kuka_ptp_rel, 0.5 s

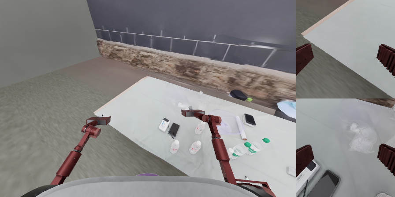R joints 116 -77 -88 -77 17 51 -7, 693 -383 229, 79 2 -61, 2 -100 0, 92. L joints 74 89 -78 -82 9 45 -16, 641 412 190, 80 1 -60, 0 -100 -1, 92. Base. Head 0 41. Camera 57 0 934, 76 0 -65, 0 -100 0

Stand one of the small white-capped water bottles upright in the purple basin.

SET_base({forward 25.2, left -0.4, turn_left 2.49})
